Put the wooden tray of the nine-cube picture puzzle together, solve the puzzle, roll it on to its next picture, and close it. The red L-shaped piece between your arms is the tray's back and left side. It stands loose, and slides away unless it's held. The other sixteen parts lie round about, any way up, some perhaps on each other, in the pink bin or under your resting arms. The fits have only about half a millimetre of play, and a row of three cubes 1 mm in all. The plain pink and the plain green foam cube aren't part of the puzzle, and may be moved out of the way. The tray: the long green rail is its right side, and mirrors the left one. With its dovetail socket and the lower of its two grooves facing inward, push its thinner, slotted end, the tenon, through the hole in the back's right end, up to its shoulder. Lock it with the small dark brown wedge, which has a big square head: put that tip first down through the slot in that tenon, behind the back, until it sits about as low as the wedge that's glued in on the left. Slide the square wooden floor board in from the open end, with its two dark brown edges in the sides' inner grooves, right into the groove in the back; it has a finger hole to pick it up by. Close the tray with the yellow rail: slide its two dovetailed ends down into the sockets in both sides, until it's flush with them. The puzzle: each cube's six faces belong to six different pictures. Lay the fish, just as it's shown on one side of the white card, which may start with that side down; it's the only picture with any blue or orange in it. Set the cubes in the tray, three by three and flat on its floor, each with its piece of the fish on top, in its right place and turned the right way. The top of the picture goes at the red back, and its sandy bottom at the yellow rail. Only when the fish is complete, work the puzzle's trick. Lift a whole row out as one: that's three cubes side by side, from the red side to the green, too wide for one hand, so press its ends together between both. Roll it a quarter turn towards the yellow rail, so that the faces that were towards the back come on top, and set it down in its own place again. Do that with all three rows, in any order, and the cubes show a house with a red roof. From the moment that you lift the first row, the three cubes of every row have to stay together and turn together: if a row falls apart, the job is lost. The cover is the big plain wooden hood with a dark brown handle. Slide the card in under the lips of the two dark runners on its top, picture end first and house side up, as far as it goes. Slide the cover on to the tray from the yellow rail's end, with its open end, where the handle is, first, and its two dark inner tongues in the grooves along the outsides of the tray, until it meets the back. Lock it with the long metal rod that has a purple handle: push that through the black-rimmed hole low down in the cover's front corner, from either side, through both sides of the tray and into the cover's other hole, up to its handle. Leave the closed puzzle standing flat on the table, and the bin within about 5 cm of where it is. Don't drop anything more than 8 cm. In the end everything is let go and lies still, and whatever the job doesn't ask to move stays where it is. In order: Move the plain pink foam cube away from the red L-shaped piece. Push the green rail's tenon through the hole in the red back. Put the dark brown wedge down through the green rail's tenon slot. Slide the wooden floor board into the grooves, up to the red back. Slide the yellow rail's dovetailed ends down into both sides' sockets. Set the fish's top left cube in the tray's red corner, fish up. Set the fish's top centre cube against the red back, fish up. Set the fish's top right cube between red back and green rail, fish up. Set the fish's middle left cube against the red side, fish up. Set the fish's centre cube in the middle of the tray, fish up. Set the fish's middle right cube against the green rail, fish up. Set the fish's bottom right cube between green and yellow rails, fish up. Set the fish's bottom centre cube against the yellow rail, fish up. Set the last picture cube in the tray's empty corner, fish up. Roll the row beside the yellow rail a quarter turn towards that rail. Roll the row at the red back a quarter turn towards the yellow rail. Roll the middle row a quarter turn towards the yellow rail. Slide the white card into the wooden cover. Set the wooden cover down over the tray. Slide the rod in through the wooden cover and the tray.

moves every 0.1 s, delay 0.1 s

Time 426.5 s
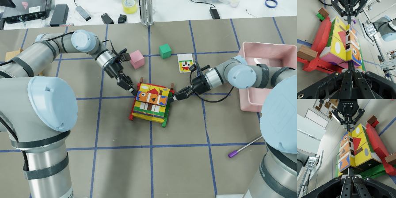C566 R514684330413539472516578560000 L478686337563539433485422440001

R498472498 L502472498
R498478499 L502479498
R498485499 L502485499
R498491500 L502491499
